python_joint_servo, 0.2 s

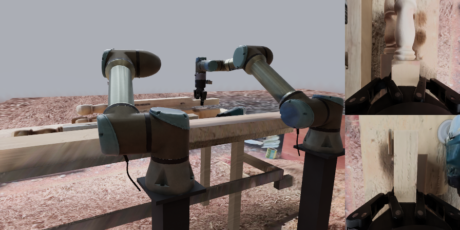R joints 86 -33 39 -98 -90 -92, 856 -289 93, 1 0 -100, -100 2 -1, 54. L joints 74 -28 26 -89 -90 76, 872 264 110, 1 0 -100, 100 -2 1, 68. Camera -649 688 371, 88 -44 -20, -45 -89 0
right.servo_j([1.505, -0.576, 0.685, -1.703, -1.569, -1.599])
right.gripper.move(0.054)
left.servo_j([1.297, -0.483, 0.459, -1.555, -1.572, 1.332])
left.gripper.move(0.068)

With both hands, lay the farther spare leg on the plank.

right.servo_j([1.504, -0.586, 0.675, -1.681, -1.569, -1.600])
right.gripper.move(0.014)
left.servo_j([1.295, -0.491, 0.445, -1.532, -1.572, 1.330])
left.gripper.move(0.028)
